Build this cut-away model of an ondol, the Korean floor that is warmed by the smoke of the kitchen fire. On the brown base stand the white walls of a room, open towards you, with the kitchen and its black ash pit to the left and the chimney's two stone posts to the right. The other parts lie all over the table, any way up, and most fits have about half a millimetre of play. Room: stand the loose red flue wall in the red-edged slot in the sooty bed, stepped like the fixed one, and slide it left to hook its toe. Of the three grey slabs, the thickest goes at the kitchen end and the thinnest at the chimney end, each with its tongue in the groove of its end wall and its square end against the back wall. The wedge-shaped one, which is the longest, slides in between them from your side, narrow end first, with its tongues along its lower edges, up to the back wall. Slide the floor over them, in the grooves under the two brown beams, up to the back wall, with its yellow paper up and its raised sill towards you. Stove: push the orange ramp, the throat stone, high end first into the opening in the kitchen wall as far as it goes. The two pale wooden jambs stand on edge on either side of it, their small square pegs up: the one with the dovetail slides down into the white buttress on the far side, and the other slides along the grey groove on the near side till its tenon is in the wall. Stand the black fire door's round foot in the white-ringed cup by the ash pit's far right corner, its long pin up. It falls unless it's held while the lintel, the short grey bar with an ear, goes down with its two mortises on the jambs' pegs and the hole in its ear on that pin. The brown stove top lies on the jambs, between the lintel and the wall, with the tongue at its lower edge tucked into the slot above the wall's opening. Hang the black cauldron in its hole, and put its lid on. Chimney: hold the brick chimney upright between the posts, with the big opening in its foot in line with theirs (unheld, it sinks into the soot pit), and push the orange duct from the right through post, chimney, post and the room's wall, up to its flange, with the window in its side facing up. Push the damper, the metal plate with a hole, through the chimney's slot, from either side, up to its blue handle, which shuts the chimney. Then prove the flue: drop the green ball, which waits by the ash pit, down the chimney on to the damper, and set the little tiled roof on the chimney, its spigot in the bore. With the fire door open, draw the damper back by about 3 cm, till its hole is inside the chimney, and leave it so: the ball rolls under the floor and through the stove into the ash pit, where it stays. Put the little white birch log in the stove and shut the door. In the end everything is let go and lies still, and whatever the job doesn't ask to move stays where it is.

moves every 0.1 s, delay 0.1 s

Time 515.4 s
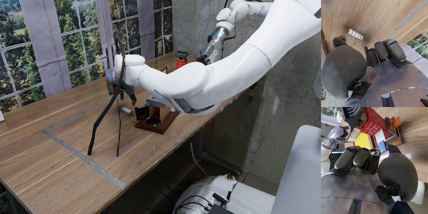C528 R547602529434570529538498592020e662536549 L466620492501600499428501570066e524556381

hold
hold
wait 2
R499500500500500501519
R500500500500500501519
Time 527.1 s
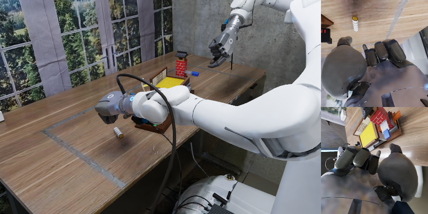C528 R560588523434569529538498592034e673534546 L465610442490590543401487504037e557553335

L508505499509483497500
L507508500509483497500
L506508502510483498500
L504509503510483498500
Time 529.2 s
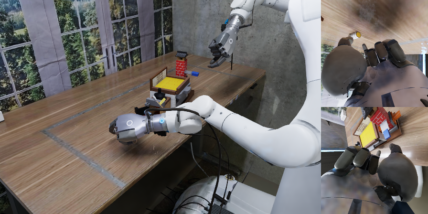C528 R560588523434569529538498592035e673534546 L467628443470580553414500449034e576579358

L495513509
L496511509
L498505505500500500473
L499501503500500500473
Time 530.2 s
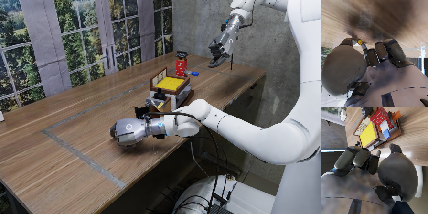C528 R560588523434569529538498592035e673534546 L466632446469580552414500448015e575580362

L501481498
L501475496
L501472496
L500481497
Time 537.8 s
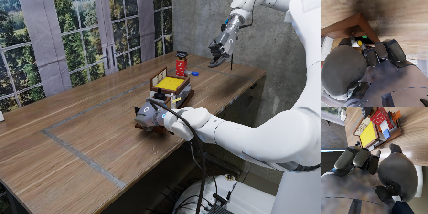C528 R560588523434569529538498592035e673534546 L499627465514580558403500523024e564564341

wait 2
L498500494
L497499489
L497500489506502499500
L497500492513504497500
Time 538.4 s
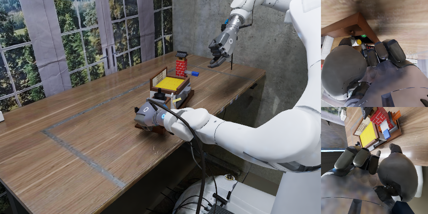C528 R560588523434569529538498592035e673534546 L499625464515578561403499525024e564563340

L495503492514504496495
L493502494513503497495
L496502497507501498478
L497503498501500499480
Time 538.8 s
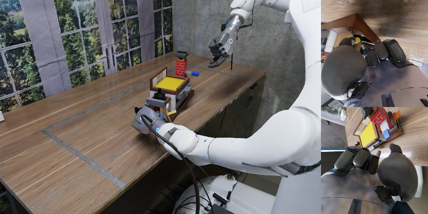C528 R560588523434569529538498592035e673534546 L498625462521566572404499530001e563564342

hold
hold
hold
L501501503
L502501506501501499500
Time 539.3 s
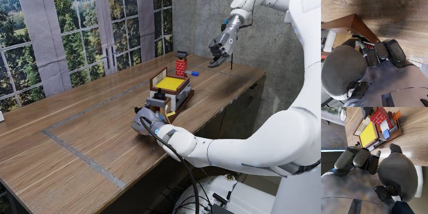C528 R560588523434569529538498592035e673534546 L497625462521566572404499529000e563565342

L503500509
L502501509
L502501509501501500500
L503500508
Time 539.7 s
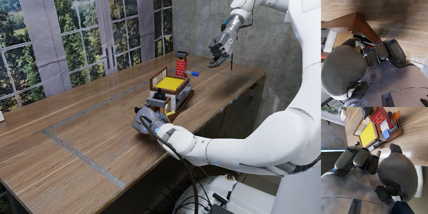C528 R560588523434569529538498592035e673534546 L498625465523564573405499531000e563566344

L502500506501501499500
L503501506
L502501507502501500500
L502501506
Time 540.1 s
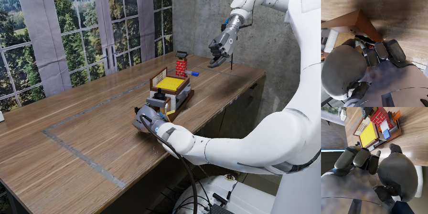C528 R560588523434569529538498592035e673534546 L499625468524563574405499532000e562567345

L500500503
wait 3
L499499497
L498499493
L496494486
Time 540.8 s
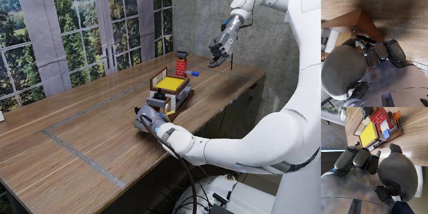C528 R560588523434569529538498592035e673534546 L499625468525562574405498533000e562567345

L494490482
L495483483
L496479484
L498487490
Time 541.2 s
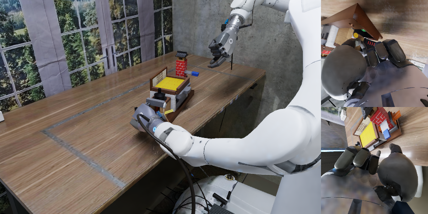C528 R560588523434569529538498592035e673534546 L497619461524562574405499532000e562564342

L499496495
L501501498
hold
hold
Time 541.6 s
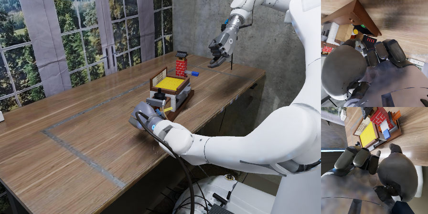C528 R560588523434569529538498592035e673534546 L497618460524563574405498532000e561560339

L496490491496501493500
L491479484493501486500
L485475487492502486500
L486479494492502486500
L485483499492502485500
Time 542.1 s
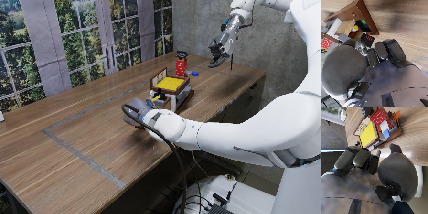C528 R560588523434569529538498592035e673534546 L493612456540563567408524533000e556553336

L483483504493502486500
L480484507493502486500
L480485509493502486500
L480487510492502486500
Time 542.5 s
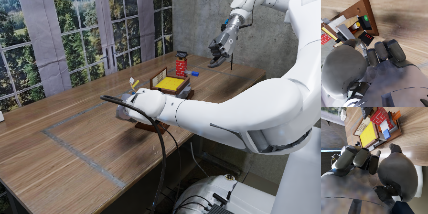C528 R560588523434569529538498592035e673534546 L487607457556559558418548531000e546549339

L480488511492502486500
L479489512493502486500
L479490513493502485500
L481492515493501485500
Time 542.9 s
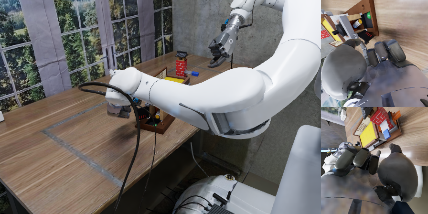C528 R560588523434569529538498592035e673534546 L481605460571551549433569527000e534548350

L482494517493501485500
L484499517493502485500
L485502518494502485500
L490500513496501491500
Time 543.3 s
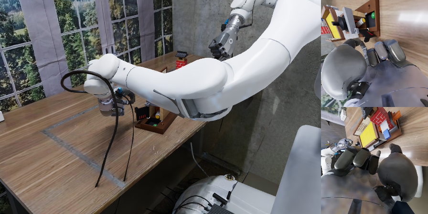C528 R560588523434569529538498592035e673534546 L476606465582538542451585520000e524548364

L494502510498500495500
L497506507498500495500
L499509506497500495500
L499507506498501496500
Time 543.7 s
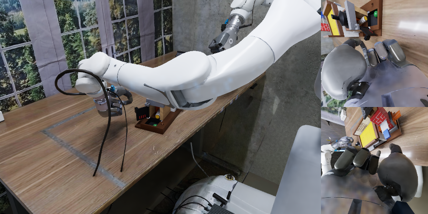C528 R560588523434569529538498592035e673534546 L475608468585533541457589517000e520548374

L498506506498501496500
L498506505498500496500
L499506505498500497500
L499505504499500498500
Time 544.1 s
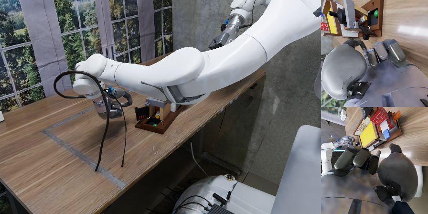C528 R560588523434569529538498592035e673534546 L474610470587530540462591515000e518548379

L500502503
hold
hold
hold
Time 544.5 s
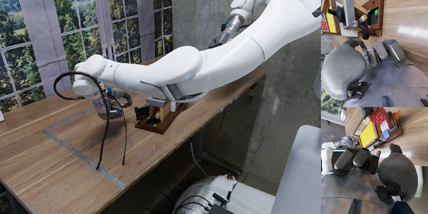C528 R560588523434569529538498592035e673534546 L474611470587529540462591515000e517548384

L496509508499501499500
L491518515498501498500
L494519519498501497500
L497516518
L505511514
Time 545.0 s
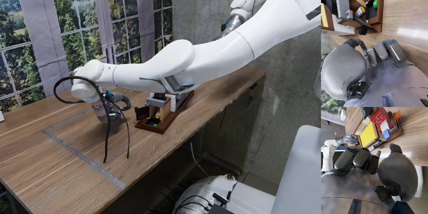C528 R560588523434569529538498592035e673534546 L472618476588528538465593513000e516547393

L511508510
L512505501
L508502493
L504501490
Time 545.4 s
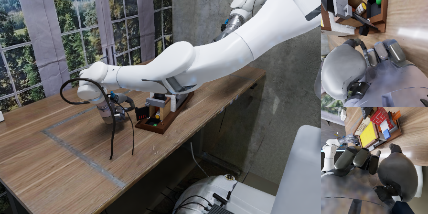C528 R560588523434569529538498592035e673534546 L476620478589528537465593513000e517549393

L504500491
L502500490500497500500
L500501488500494500500e503501474
L500501487500493500500e504501472
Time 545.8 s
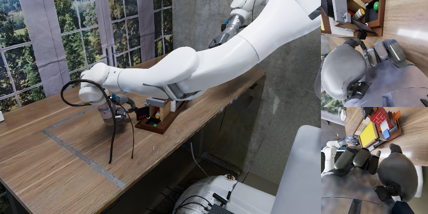C528 R560588523434569529538498592035e673534546 L476619475587527542465593512000e519550386

L502504484499494500500
L503503486499493499500
L503501487500493500500
L504500488500494500500
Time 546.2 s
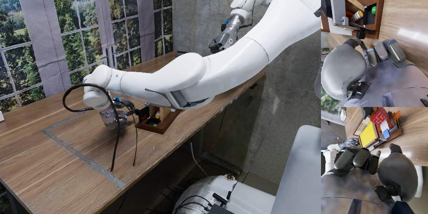C528 R560588523434569529538498592035e673534546 L477620470582528550464593508000e521551377

L505501487500494500500
L505501488500493500500
L506501488500493500500
L507501489500493500500
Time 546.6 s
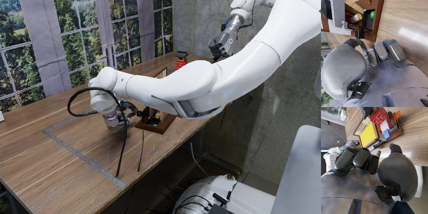C528 R560588523434569529538498592035e673534546 L478620466577528557463593505000e525553368

L508501489500493500500
L509501489500494500500
L509501490499494500500
L509501491499493500500
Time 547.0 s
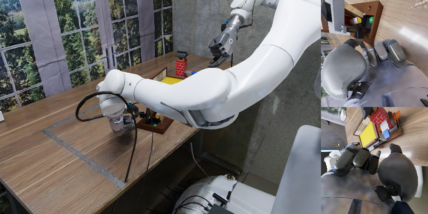C528 R560588523434569529538498592035e673534546 L481620463571528564463593501000e530554361

L510500492500493500500
L511501492500494500500
L512501493500494500500
L512500495500493500500
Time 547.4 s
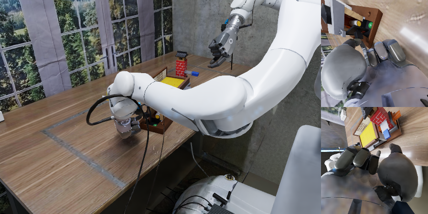C528 R560588523434569529538498592035e673534546 L485620460565528571462593497000e536556355

L512500496500493499500
L513500497500494499500
L512500498500494500500e521514494
L512500499501493500500e522515495
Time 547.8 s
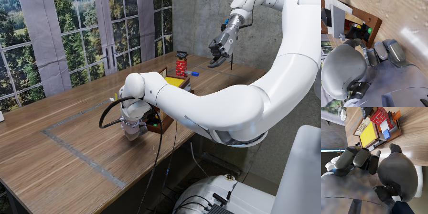C528 R560588523434569529538498592035e673534546 L489620459558529576463593493000e542559351

L512499500501493500500
L509500499500496500500
L508499501500497500500
L507499501500496500500
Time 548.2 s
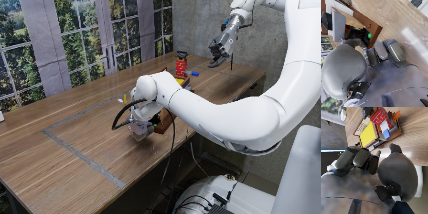C528 R560588523434569529538498592035e673534546 L492620459552529580463592490000e549563350

L508499502501496499500
L507500502501496499500
L507500502500495500500
L508499503500495500500
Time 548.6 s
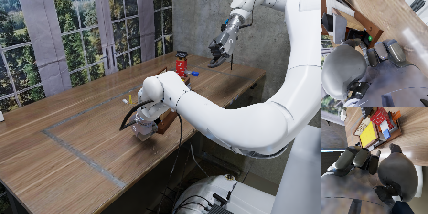C528 R560588523434569529538498592035e673534546 L494620460547529583464593488000e553566350

L506499502
L503499500e500497496
Le497495495
hold
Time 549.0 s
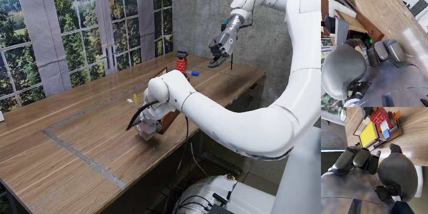C528 R560588523434569529538498592035e673534546 L495619461545528585464593488000e555567350

L501502499
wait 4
L498500495
L497500492
L493494485
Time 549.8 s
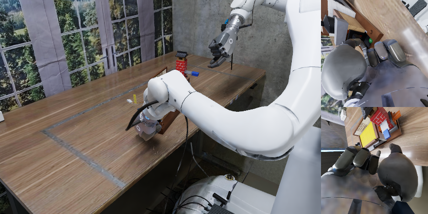C528 R560588523434569529538498592035e673534546 L495620460545528585465593488000e554565348

L490489479
L485478472500500501530
L485471469500500500530
L485464471500499501540
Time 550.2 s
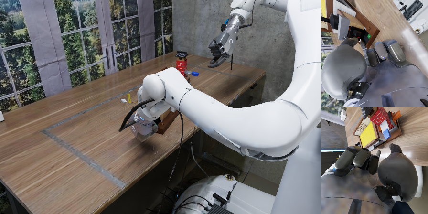C528 R560588523434569529538498592035e673534546 L491612450546527584466593489025e553560343

L486460474500499501533e494473481
L492474485500500501518e494479487
L494492492499500502505
hold
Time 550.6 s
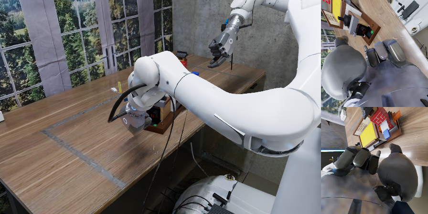C528 R560588523434569529538498592035e673534546 L488602444545528585465593488057e552554339

hold
hold
hold
hold
